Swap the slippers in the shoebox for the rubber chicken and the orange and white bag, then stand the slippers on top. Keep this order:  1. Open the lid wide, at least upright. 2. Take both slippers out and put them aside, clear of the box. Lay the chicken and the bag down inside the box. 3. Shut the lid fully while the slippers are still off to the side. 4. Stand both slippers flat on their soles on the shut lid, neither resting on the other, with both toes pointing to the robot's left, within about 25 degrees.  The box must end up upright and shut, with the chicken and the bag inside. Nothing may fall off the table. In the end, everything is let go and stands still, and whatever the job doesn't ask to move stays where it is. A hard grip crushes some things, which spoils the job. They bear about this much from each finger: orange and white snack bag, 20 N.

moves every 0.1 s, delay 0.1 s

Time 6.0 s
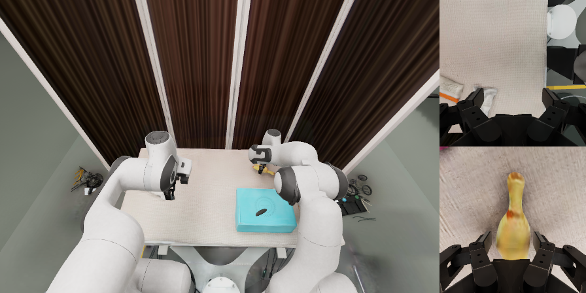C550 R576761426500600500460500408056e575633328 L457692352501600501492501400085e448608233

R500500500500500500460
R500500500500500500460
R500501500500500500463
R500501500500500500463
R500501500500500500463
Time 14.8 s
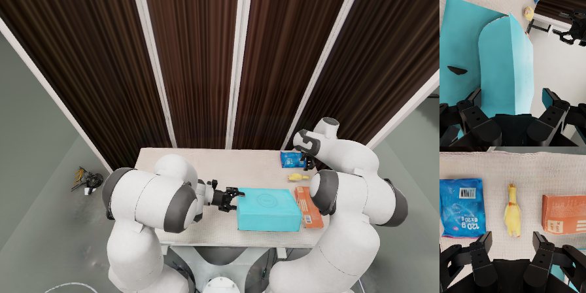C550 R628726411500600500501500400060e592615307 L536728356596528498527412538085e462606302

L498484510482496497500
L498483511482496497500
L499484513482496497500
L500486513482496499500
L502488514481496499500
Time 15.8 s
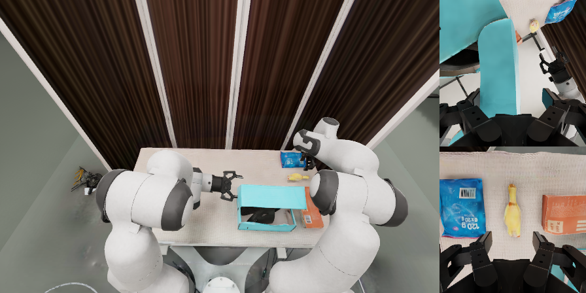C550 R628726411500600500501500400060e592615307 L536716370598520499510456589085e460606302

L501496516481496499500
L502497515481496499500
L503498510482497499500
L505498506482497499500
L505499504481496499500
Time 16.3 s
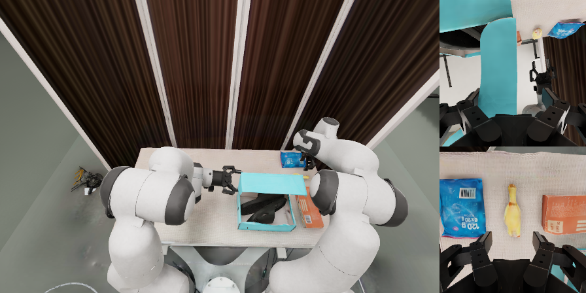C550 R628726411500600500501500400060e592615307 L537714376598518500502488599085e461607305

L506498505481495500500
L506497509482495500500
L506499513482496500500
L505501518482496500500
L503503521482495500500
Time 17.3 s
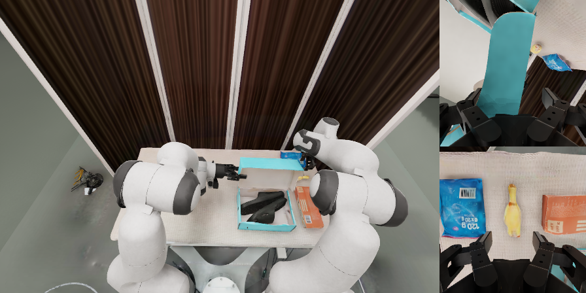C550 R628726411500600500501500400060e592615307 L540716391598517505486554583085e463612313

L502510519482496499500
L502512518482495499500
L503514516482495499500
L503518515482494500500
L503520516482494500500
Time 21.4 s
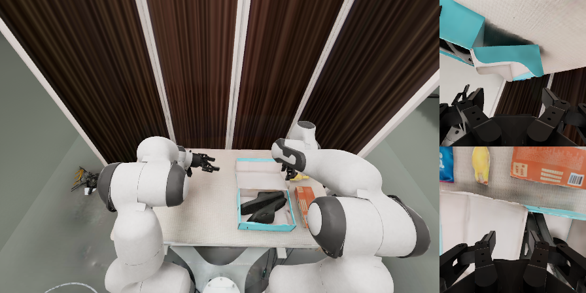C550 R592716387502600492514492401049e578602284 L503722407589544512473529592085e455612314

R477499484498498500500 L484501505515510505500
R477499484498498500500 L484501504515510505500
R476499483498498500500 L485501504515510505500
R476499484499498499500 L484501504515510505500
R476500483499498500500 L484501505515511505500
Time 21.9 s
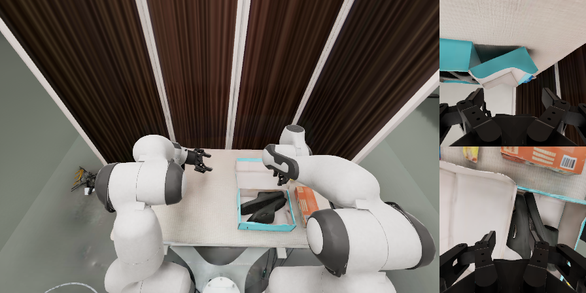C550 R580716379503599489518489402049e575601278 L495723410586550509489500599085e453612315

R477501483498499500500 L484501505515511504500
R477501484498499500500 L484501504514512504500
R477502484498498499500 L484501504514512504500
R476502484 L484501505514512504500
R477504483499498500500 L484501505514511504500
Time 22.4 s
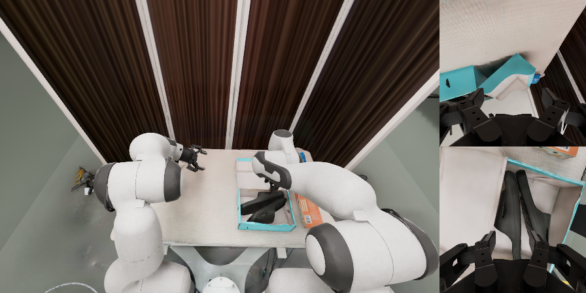C550 R569717371504599487521486403049e572600273 L488723412584555507509475596085e452613316

R478505484499498500500 L484502504514511504500
R487503491 L491501502508507502500
R489504493499500500500 L492501502506506502500
R490505493499499501500 L492502502508508502500
R487507490 L490500503508508502500
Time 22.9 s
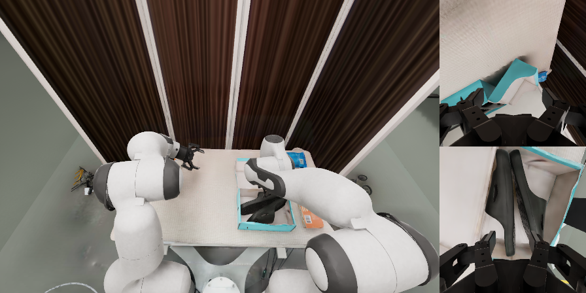C550 R560719364504599485524485404049e571599269 L482723414581558505526457587085e451614318

R491504494 L493501501505505501500
R495502496500500500500 L494501501504504501500
R495503496 L495501501504504501500
R493504495499499500500 L494501502504504502500
R494504497 L495501501504504501500
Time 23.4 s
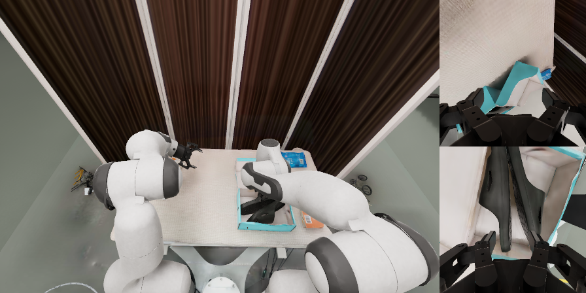C550 R555722360504599484526483405049e570599268 L479723415580560503536448578085e450615319

R495503498 L495501501504504501500
R495504497 L494501501504504501500
R495504497499500500500 L495501500503504501500
R497502499 L498500500
hold
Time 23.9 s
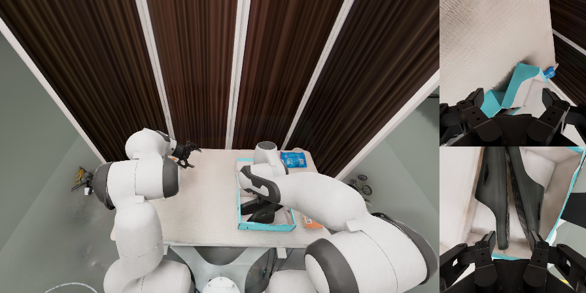C550 R553723358504598483527483405049e570599268 L477724416579562503542444572085e449615319

hold
hold
hold
hold
hold
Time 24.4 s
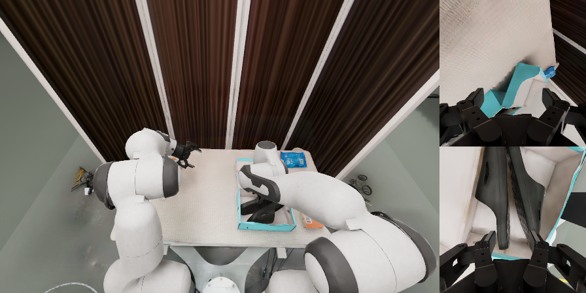C550 R553723359504598483526482405049e570600270 L477724416579562502542444571085e449615319

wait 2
R499512502 L493500502506505501500
R498524504500501500500 L487501504512511503500
R498534505501502499500 L483501506513513504500
R499533504501502499500 L485501505513513503500
R500528501 L486502505513513503500
R501528499 L485502505513513503500
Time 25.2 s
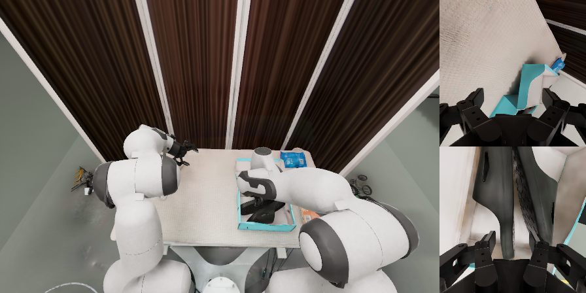C550 R552736360504598482524482405049e570601279 L470724418575566500558434548085e448617321

R502528497 L485502506512514503500
R502527496 L486501506512514502500
R502522497 L485502505512514502500
R502519498 L484502505512514503500
R501510500 L485501506512514503500
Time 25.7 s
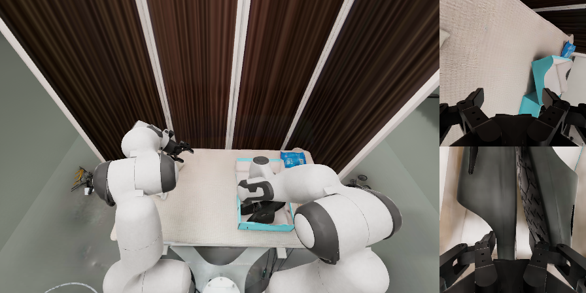C550 R552749358504598482524482405049e571604288 L462725421572570497569430515085e446619324

R501504500 L486501506512515502500
R501499500501500500460 L486502506512515502500
R501498500501500500460 L485502506511515502500
R501499500500500500460 L486501506511515502500
R500499499500500500464 L486502506511515501500
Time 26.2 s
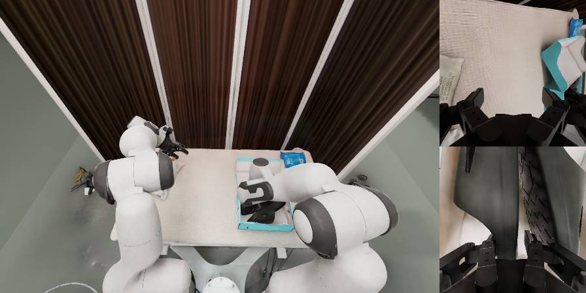C550 R553751358504598483524482404031e571604290 L454726424567574494572434480085e443622327

R500500500500500500474 L485503506511515501500
R500499500500500500484 L486502506511515502500
R500500500500500500488 L486502506511515502500
R500500500500500500489 L487501506511516501500
R500489500500500500489 L485503506510516501500
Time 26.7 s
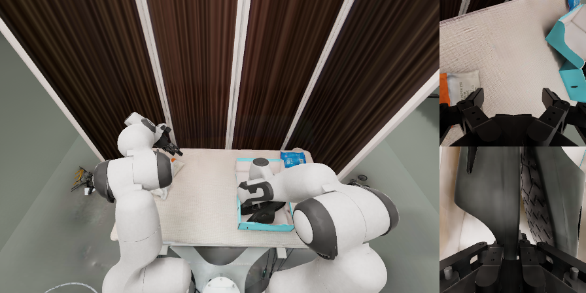C550 R553751358504598483523482404012e571604289 L446727426562578491563443447085e441625330

R500478500 L485503507510516501500
R500465499 L488502506509515501500
R499462499 L489501505508513500500
R499470499 L491501504506510500500
R499471500 L491501504506510500500
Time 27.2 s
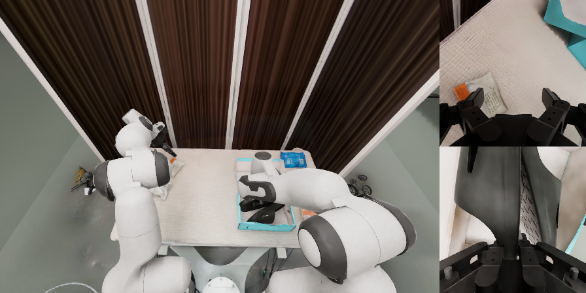C550 R553737358505598483523483404011e570601279 L439729429558581488547455424085e438629333

R499469500 L492502504506511501500
R499463500 L492502505506511501500
R499463499 L489502505507513500500
R500467499 L486502506508516499500
R500481500 L485503506508517500500
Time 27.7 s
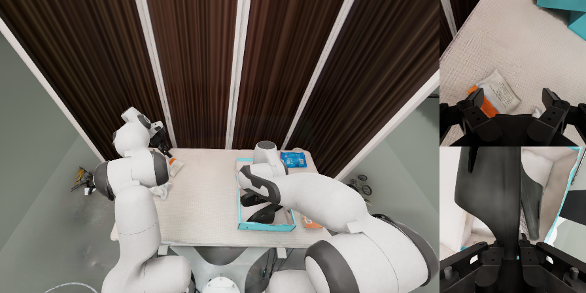C550 R553721358505598483523483404011e570599267 L434730431554583485528466410085e436633335

R499493500 L486504507509517500500
R499503500 L487505507509517500500
R499502501 L486505506509516500500
L486506506508517499500
L489505506507517499500
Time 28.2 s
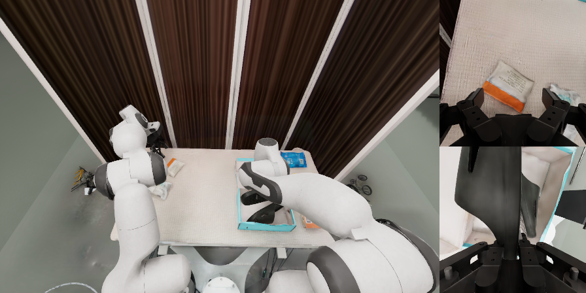C550 R553718358504598483523482404011e570599265 L426733433549585482498481402085e432639338

L489506506507518499500
L489506506507517499500
L493503503504510499500
L495503504503508500500
L496503504504509500500
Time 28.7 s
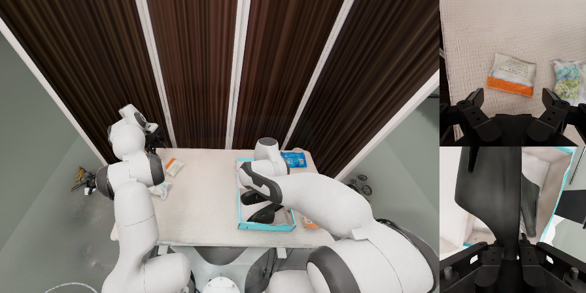C550 R553718358504598483523482404011e570599265 L420736435545587479472491405085e429645341

L495504504504509500500
L495503503503507499500
L495502502503507499500
L496502503504508499500
L496503503504508500500
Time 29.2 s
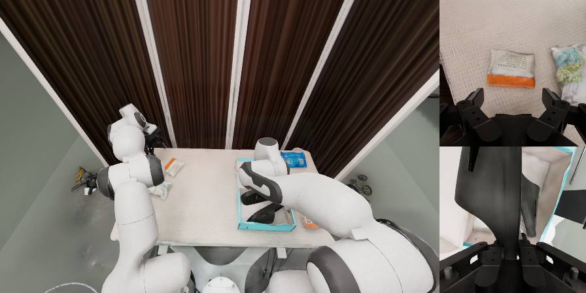C550 R553718358504598483523482404011e570599265 L417738436542588478457497410085e428649342

L498502503502504500500
L500501502
hold
L501499501
L501498501
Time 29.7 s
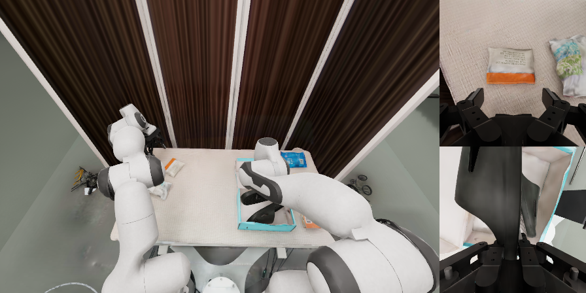C550 R553718358504598483524482404011e570599265 L416739437541588477453499412085e428650342

L501498501
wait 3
R497486499498493502490
R495473499496486504490
R491463499495484506490
R490465498495483506490
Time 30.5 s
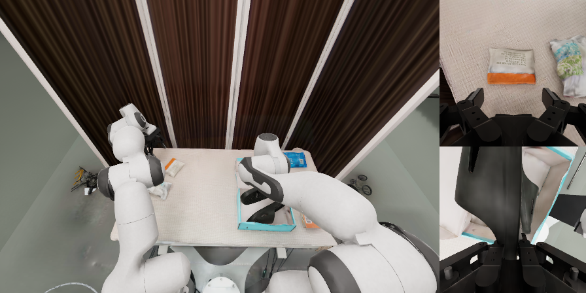C550 R551710358503598480537480409011e570599263 L417738437541588477453500412085e428650342

R484472497495483506490
R480473496495483506490
R475478496495483507490
R473482496495483507490
R470490496496484507490
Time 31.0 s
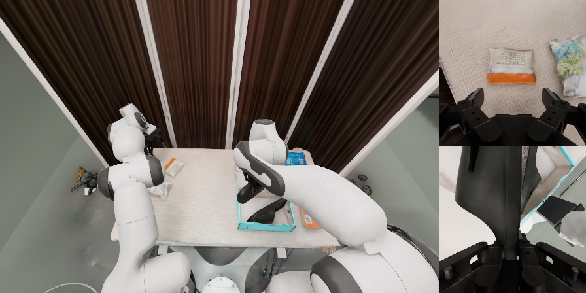C550 R541696355499596472566479428011e570599262 L417738437541588477453500412085e428650342

R468494495496484507490
R467499495496484508490
R467501495496484508490
R467505496496485508490
R467507495496485508490
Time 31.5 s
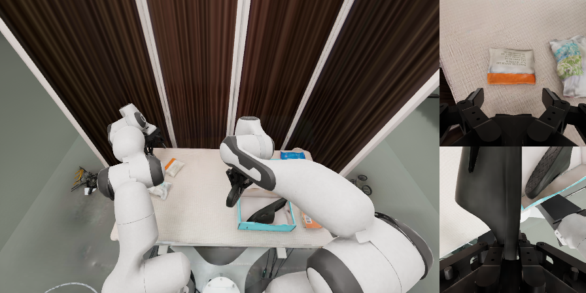C550 R524694352495593464587487453011e569599268 L417738437541588477453500412085e428650342

R467510496497485508490
R468511496497485508490
R468512496497485509490
R468513496497485509490
R469515498497486509490
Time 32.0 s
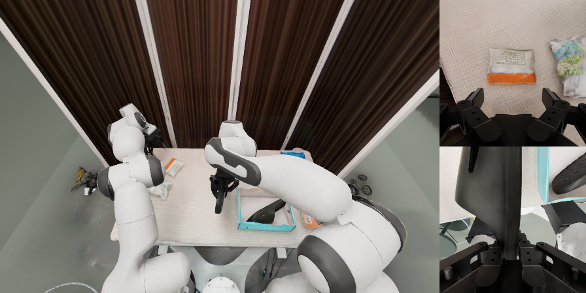C550 R509698348493590458598498478011e566600275 L417738437541588477453500412085e428650342

R469515497497486509490
R469516496498486510490
R470516496498486510490
R470517496498486510490
R470518497497486510490
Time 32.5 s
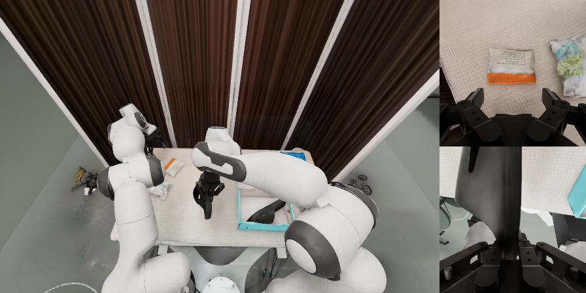C550 R492706345489586450598517508011e561604286 L417738437541588477453500412085e428650342

R470519498498486511490
R470519497498486511490
R470519496498487511490
R471520496498487511490
R472521497498487512490
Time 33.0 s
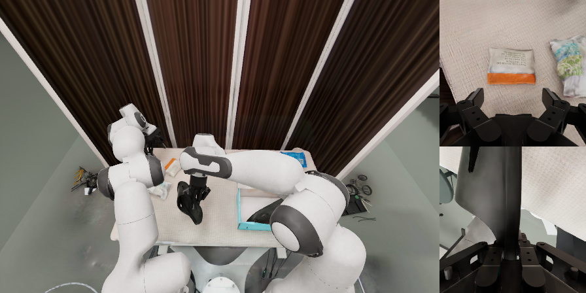C550 R476715342487581443588536532011e556610297 L417738437541588477453500412085e428650342

R472521497499487512490
R471521497499487512490
R471521497499488512490
R472522497498488513490
R473523497498488513490
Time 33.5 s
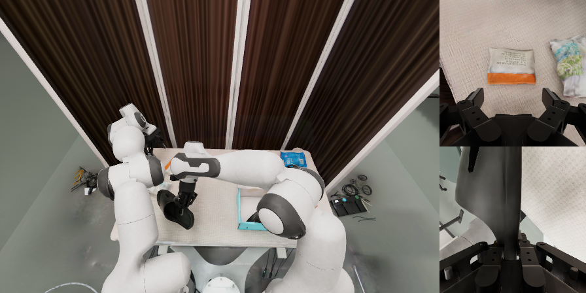C550 R462725339484577438567555550011e550618308 L417738437541588477453500412085e428650342

R473524497498488513490
R473524497499488513490
R475525498500488513490
R477527498500488513490
R480528498499489513490
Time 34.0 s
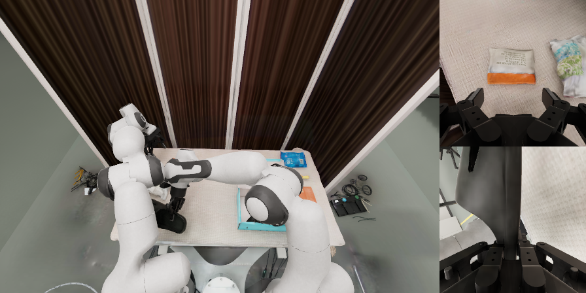C550 R449737337481571432539569561011e545631318 L417738437541588477453500412085e428650342

R482528498499489513490
R488524500500493509490
R492520501500497504490
R496519501
R497522500
